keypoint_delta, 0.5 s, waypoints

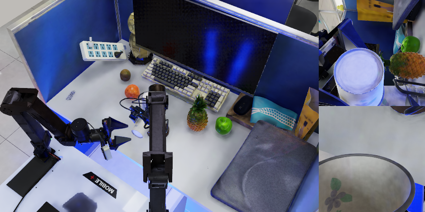R -65 1048 703, -34 92 19, 83 39 -41, 66. L -128 1057 679, 100 -6 6, 6 100 -6, 87. Camera 1241, 0 79 61, 100 0 0

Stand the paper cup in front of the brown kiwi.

R498499500510523417496480586 L469501499500503499499494499
